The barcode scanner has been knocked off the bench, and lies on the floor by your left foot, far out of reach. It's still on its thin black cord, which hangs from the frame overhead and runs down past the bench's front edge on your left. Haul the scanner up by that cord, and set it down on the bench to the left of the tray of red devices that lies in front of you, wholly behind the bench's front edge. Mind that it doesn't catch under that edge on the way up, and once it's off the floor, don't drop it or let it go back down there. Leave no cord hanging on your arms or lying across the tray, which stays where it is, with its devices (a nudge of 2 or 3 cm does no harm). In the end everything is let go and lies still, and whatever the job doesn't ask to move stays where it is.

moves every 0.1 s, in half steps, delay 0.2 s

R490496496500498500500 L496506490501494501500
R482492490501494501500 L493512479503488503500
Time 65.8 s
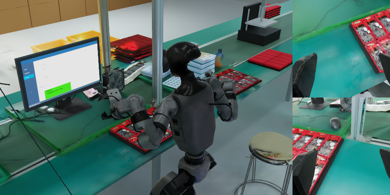C528 R563695647411527537539506592080e599702590 L465680551472563573592498538080e503674498

R482492490 L493510482501488504500
R477490489501494501500e516488493 L489510480499488507500
R475488486500492503500e520486491 L489512477497486506500e537496489
R469486483501488504500 L487516470499482507500e547496487
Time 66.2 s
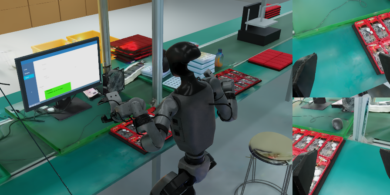C528 R562694646410527535538506592080e599702590 L464682548467561572590496544080e506676498

R467484485503488506500 L493512476503486506500
R473488484501492504500 L491504483503488508500
R473488484500492503500 L493510482500488506500
R473486484501490501500e510492504 L491514477500486506500
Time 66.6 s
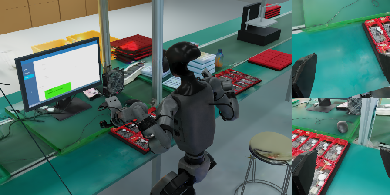C528 R557693644408525531534506594080e601701590 L462684542458559568584499554080e513677496

R470486484500490503500e510492504 L490516473500484506500e534504497
R470486482500490503500 L487516470499484507500e534500497
R473488484501492504500 L490512479499488504500
R473490484501490501500 L490510482500488506500
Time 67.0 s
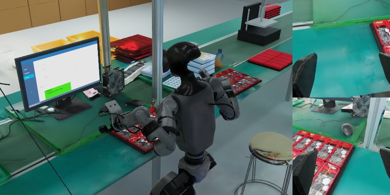C528 R553691642407524528530506595080e602700591 L460687538450558564579500562080e517679496

R473490484501490501500 L490512476500486506500
R472488483500490503500 L490514470500482506500
R472488483500490503500 L490514470497484506500
R476490484500490503500e510492507 L491512477497486506500
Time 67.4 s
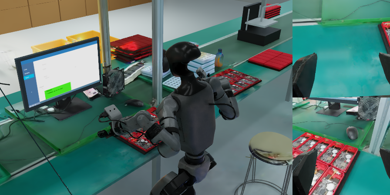C528 R549689640405522524526506597080e601701592 L459689534443555561573500569080e521681496

R476490484500492503500e513490507 L490512476497486506500
R473488484500490503500 L491512475497486506500
R469486483501490504500 L490514470497484506500
R470488482500490503500 L490514470499482507500
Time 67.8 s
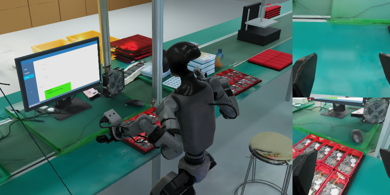C528 R545688638404521520521506597080e602700594 L457692529436554555566500575080e524684498

R476490484500492503500 L489510475497486506500
R476490484501492501500e507492513 L490510476497486506500
R475490483501490501500e510490513 L490512473499486504500
R472488480500488503500 L490514470500482506500
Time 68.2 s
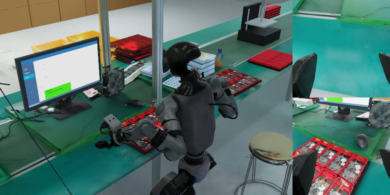C528 R541685636403520516517505598080e601700597 L456694525430552549558501582080e527687499

R472488483499490504500 L489514469497482506500
R476490484500492503500 L490510473497486506500
R476492484499492501500 L490510473497486506500
R475490483499492501500e506490517 L491510472497484506500
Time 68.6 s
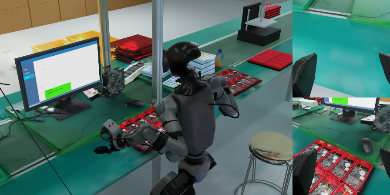C528 R536684633402518511512505599080e602699600 L454697520424549542549500587080e529690501

R473490482500490503500e509486520 L490512470497482506500
R473488482500490503500 L490512470497484506500
R476488487500492506500 L491508475497486506500
R476490484500490503500 L493508473497486506500
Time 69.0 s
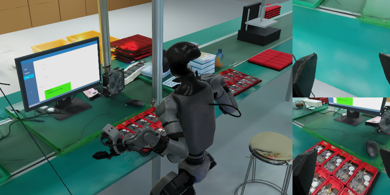C528 R532682631402518507508504600080e602698603 L452700515419547535540500592080e530692503

R476492484499492501500 L491508472497484506500
R475490483499490501500 L490510470497484506500
R473490482499490501500e501488524 L490510470497484506500
R477492486499492501500e506484520 L493508473497486503500
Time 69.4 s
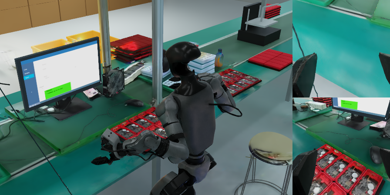C528 R528680629401516503504504600080e601698607 L451702510415545527531500595080e531695505

R476490487499492504500 L491508475496486504500
R475488489497492506500 L490508473497484506500
R473486487499492504500 L490510470497484506500
R475488486500492503500 L490508470497484506500
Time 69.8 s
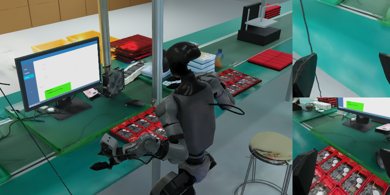C528 R524679627401515498499503600080e600696611 L449705505412543519521499598080e530697507

R480492489499494501500 L491506475496486504500
R477492489499492501500e494488523 L490506476497486506500
R476492487499492501500e494486525 L487508476497484506500
R473488487499492504500 L486510475497482506500
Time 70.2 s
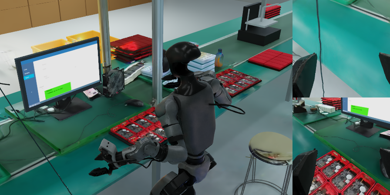C528 R520677624401514494495502600080e597696615 L447708501410541511511498599080e530700509

R473484487499492504500 L486510475494482506500
R479488490499492501500 L489506477494486506500
R480490492499494501500 L486506483496488504500
R480492492499494501500 L483504486496488504500
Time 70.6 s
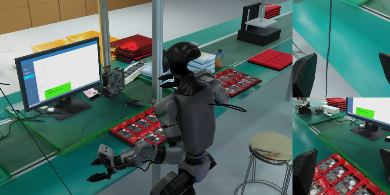C528 R515675622401512489489501599080e595694619 L445711496408539501500497600080e528703511

R480492492499494501500 L482504487494488503500
R482492493499494501500 L482500490493490504500
R483494494 L483500492493492504500
R484494496499496501500 L484498493494492506500
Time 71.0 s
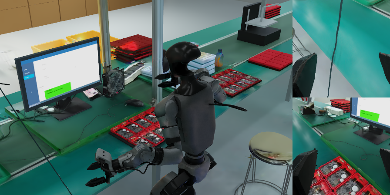C528 R512674620402511485485501599080e592694623 L443714493408539493491496600080e526705513

R486494494 L486496492494492506500
R490494499e500490508 L490492496494496506500
R492494497499498501500e501488510 L490492499494498503500
R492490497500496503500 L489490500493498504500
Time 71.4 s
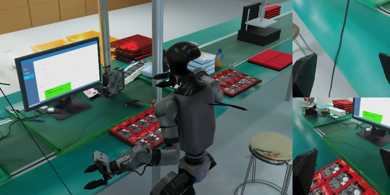C528 R509673619402511483483501599080e589693625 L441717492408538488485496599080e524706515

R490490499 L486494500494496503500
R490490499 L486492500494496506500
R489490500500498503500 L487492499496496504500
R490490499 L487490499494498506500
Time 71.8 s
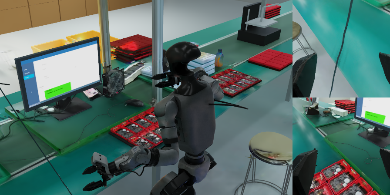C528 R508673618402511481481501598080e589692626 L439718491409538484482497598080e522707516

R490490499 L489492500494498503500
R490490499500498503500 L487490501493498504500
R490490499 L486488500493498504500
R490492499500498503500 L486488500494498506500
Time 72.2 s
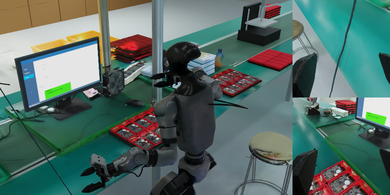C528 R507672617403511480480501598080e587692627 L438719490409538482479497598080e521708517

R490490499 L486490500494496506500
R489490500500498503500 L484488501494496506500
R492492503 L489488500493498504500
R496494504 L493486501494502503500
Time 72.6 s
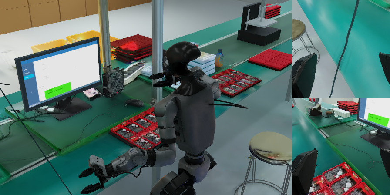C528 R505672616403510479479501598080e586691628 L436720490410537478475497597080e520708518

R499494504e504494504 L493482504494504506500
R499492504 L494482506496504504500
R499492504 L493480504496502504500
R499492504 L494482506494502503500
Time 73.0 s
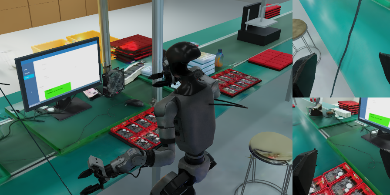C528 R505672616403511478478501597080e585691629 L436721489410537477474497596080e519709518

R499494504 L496484504496502504500
R499494501 L497488503
R499496501 L499494501
hold
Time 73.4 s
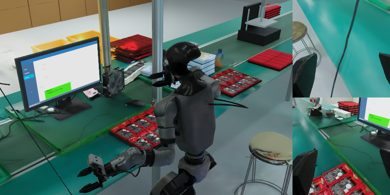C528 R504671616403510478478501598080e585691629 L435719490409535477475498597080e519708518

hold
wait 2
R497500494 L490506496
R494500489501496499500 L479510493
R494502486 L477512492
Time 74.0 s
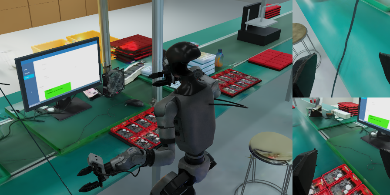C528 R504671617403509478478501598080e585691629 L435719490409534477475499597080e518708518

R493504482499494499500 L476514493501500499468
R491506477499494499500 L472514494501502499468
R490504473500492497500 L469514494501502499482
R490504470500492497500 L470516493
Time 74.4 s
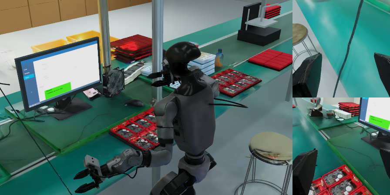C528 R503671615403509477477500597080e583690630 L431720489409534477475499597059e515708517

R490504470500492497500 L470516493
R494506477500494497500 L477512494
R491506475500492497500 L477512494500500500483
R489504469500490497500 L473512496500500500483
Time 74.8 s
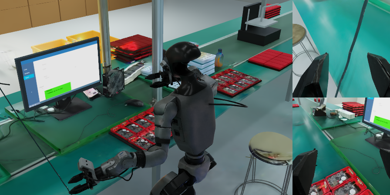C528 R501671611404510474474499596080e580690631 L426722487409535477475499597049e510707517

R489504469500490497500 L473510496500500500492
R489506469499492496500 L480510497501500499468
R487506467499492496500 L484508499501502499468
R489504469499490496500 L489504500500502500482
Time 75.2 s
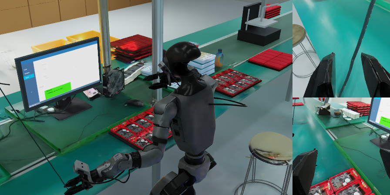C528 R499671607405511470470499595080e576690632 L422724486409535476474499597025e506706517

R489506469499490496500 L492502503
R489506469499492496500 L494500506
R489506472500492497500 L494500506
R487506470500492497500 L496496507
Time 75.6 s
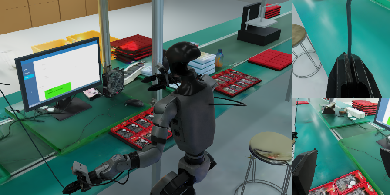C528 R497671602407512465465499594080e572689633 L421725485409535476474500597003e505705517

R486506469500492497500 L497492508501504501499
R487504473500492497500 L499492510
R490506476501494496500 L501484516501506507499
R489504477500494497500 L506478520500508508499
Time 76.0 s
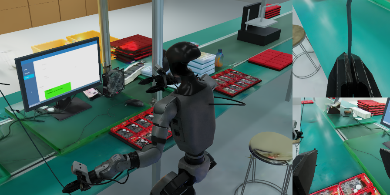C528 R495671597409513461460499592080e567689633 L421724486409535477475500597003e505705517

R489504475500492497500 L506470523499512510499
R489504475500492497500 L504464524500512511499
R489504475501494499500 L504466524500512511499
R491504480 L504474518501508510499
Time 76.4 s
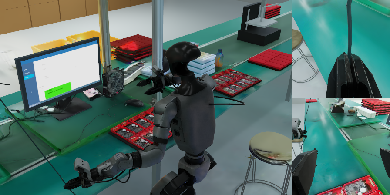C528 R493671593411514457457499590080e563689633 L422721488407531481480501598003e507706517

R493502484501496499500 L503474517501508510499
R491502486 L504472518500508511499
R491500483501496499500 L507466521500510511499
R491502480501494499500 L506464523499512513499
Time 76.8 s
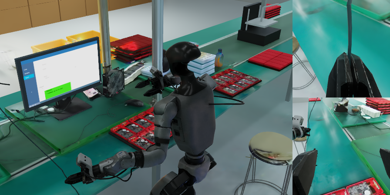C528 R491672590412515455454500589080e560689633 L423717492405527485485501599003e510706517

R491500483501494499500 L506466520500510511499
R491502483 L507470518500510511499
R490500484501496499500 L507466521500510511499
R491500483503494500500 L507464521500510511499
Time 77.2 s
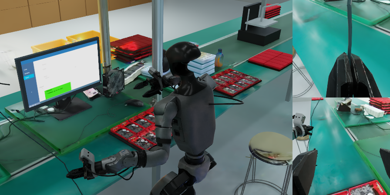C528 R490672587414516452452500588080e556688632 L424713495403522491491502600003e512707516

R490500482 L507464521499510513499
R491502483 L507470518500510511499
R491500483500496500500 L509470517500510511499
R490500484501496499500 L509466520500510511499
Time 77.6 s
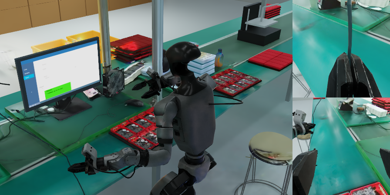C528 R489672584415517450450500586080e554688631 L425708498401516496497503600003e514707516

R490498482503494500500 L509466520500510511499
R490500482 L510464521500510511499
R493500484501496501500 L509468517500510511499
R493500484 L509468517500510511499
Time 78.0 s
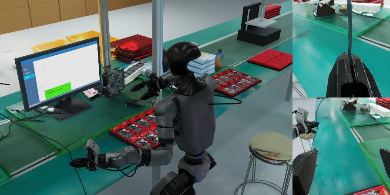C528 R487672581416518448447500585080e551688631 L427704502401511502502505600003e516707516

R491498483501496501500 L509468517500510511499
R490496482501494501500 L511466520500510511499
R490496482 L511466520500510511499
R491496483500496500500 L510470518500510511499
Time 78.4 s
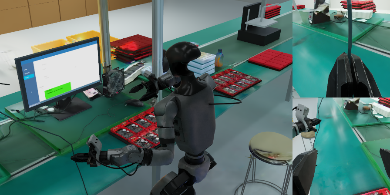C528 R486673579417518447446500584080e549688629 L428699505400506508508506599003e517707515

R491496483500496500500 L509470517500510511499
R490498482500494500500 L509468517500510511499
R491498480501494501500 L511466517500510511499
R491496480 L511466517499510510499
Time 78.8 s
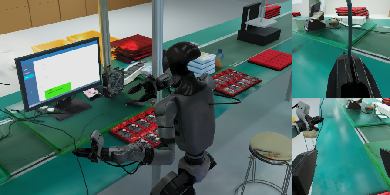C528 R484673576419519445444500583080e546687628 L429695508401501513513508599003e518707515

R493494482501496501500 L510468516499508510499
R491496483501496501500 L510470516500508508499
R491496483501496501500 L510466518501510510499
R490496482501494501500 L510466518501510510499
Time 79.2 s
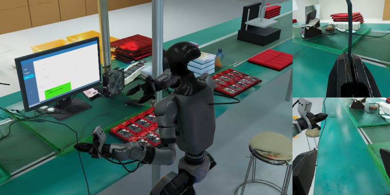C528 R483673573421520442441500581080e544686627 L431690512402496519518511598003e519706515

R490494479501494501500 L510466518500510511499
R491496483 L510468516501510510499
R493496482500496503500 L510466516501510510499
R490496482500496503500 L510464516501508510499
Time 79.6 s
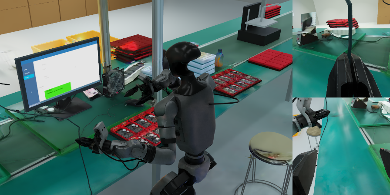C528 R481673571422521441440500580080e542686626 L432685515403492524523512597003e519706514

R490494479501494501500 L509464517501508510499
R491494480 L509466517500510508499
R493494482501496501500 L509470514501508507499
R491496483499496501500 L509470514501508507499
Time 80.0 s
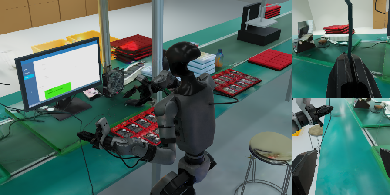C528 R480673568424522439438500578080e540685625 L433680518405487529527514595003e519706514

R490494482500496503500 L509470514503508508499
R491494480500496503500 L510468516503508508499
R491494480501494501500 L510466516503508508499
R491494483 L509468514503508506499
